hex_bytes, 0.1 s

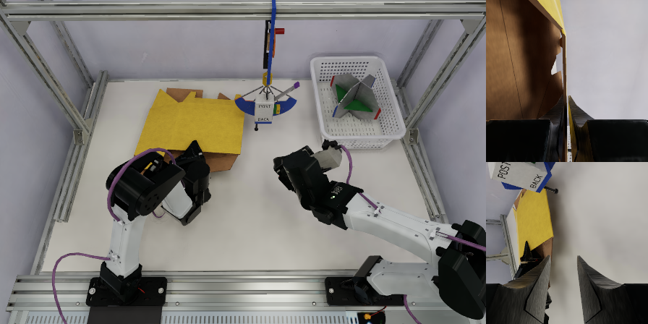R 97 777 460, -11 48 87, 61 72 -32, 31. L -160 869 583, -38 10 92, 2 -99 12, 3. Camera 954, -1 86 51, 100 1 0

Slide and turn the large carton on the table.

800800800800800800A2D800800800800800800FFF
